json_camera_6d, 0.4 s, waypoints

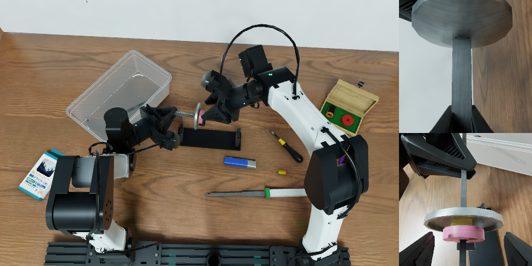R 22 -66 843, -78 25 57, 19 -78 60, 56. L -76 -61 874, 75 -49 43, -2 64 77, 14. Camera 933, 2 -41 -91
{"right": {"position": [0.022, -0.066, 0.843], "rotation": [-0.599, -0.572, -0.560, 0.186, -0.780, 0.597], "gripper": 0.056}, "left": {"position": [-0.076, -0.061, 0.874], "rotation": [0.657, 0.589, -0.470, -0.023, 0.639, 0.769], "gripper": 0.014}}

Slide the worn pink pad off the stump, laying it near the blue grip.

{"right": {"position": [0.012, -0.044, 0.867], "rotation": [-0.611, -0.590, -0.528, 0.193, -0.758, 0.623], "gripper": 0.056}, "left": {"position": [-0.076, -0.062, 0.874], "rotation": [0.658, 0.591, -0.465, -0.023, 0.634, 0.773], "gripper": 0.000}}
